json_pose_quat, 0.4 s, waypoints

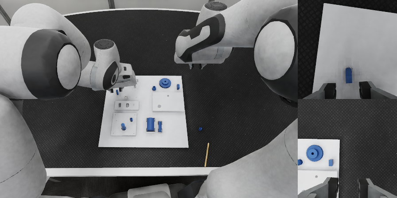R 501 -270 171, 0 0 -100, -15 -99 0, 25. L 510 94 50, -3 0 -100, 3 -100 0, 29. Camera -11 13 809, 51 -8 -86, -14 -99 0
{"right": {"position": [0.501, -0.270, 0.171], "rotation": [0.002, 0.997, -0.075, -0.002], "gripper": 0.025}, "left": {"position": [0.510, 0.094, 0.050], "rotation": [0.001, 1.000, 0.013, -0.013], "gripper": 0.029}}

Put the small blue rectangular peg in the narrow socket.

{"right": {"rotation": [0.001, 0.997, -0.073, -0.001], "gripper": 0.026}, "left": {"position": [0.516, 0.092, 0.031], "rotation": [-0.001, 1.000, 0.009, 0.000]}}
